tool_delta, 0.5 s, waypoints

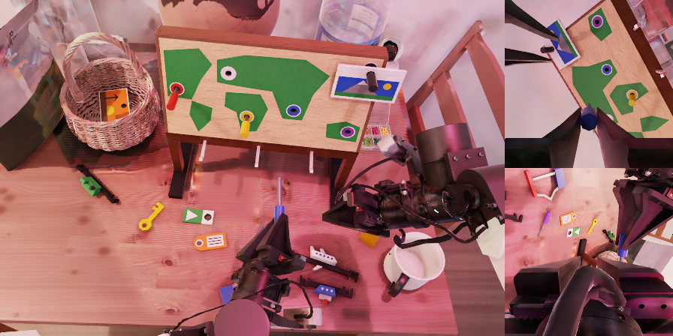R 136 567 260, -72 68 15, -70 -70 -13, 20. L 57 571 256, 31 2 95, -49 86 15, 15. Camera 849, 3 85 52, 100 -3 0

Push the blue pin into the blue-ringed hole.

R502468491511489501502 L492502573482518464485
